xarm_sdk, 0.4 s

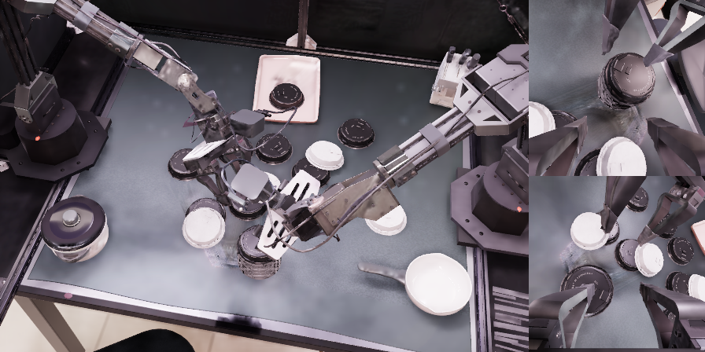R -163 -25 123, 43 47 -77, 89 -33 30, 54. L -120 43 120, -44 -45 -77, -89 34 31, 53. Camera -718 -121 982, 59 11 -80, 18 -98 0
right.set_servo_cartesian([-163.4, -24.6, 123.0, 158.6, -34.1, 82.1])
right.set_gripper_position(850)
left.set_servo_cartesian([-120.4, 43.0, 119.8, 158.3, -33.5, -98.6])
left.set_gripper_position(843)

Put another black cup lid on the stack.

right.set_servo_cartesian([-57.6, 4.0, 108.6, 159.0, -34.0, 78.6])
left.set_servo_cartesian([6.6, 107.0, 102.1, 157.0, -32.4, -99.5])
left.set_gripper_position(850)
